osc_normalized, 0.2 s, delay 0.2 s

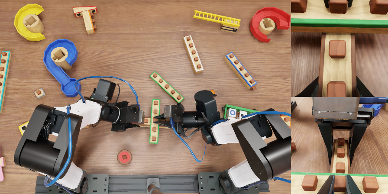R 211 -14 72, 7 93 -36, 100 -6 3, 13. L 217 56 23, -8 -71 -70, -100 9 2, 31. Camera 26 42 910, 31 -2 -95, -1 -100 2

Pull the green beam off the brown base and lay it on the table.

[0.002, -0.009, -0.025, 0.044, -0.002, 0.000, 1.00, -0.003, -0.001, -0.013, 0.045, 0.001, -0.009, 1.00]
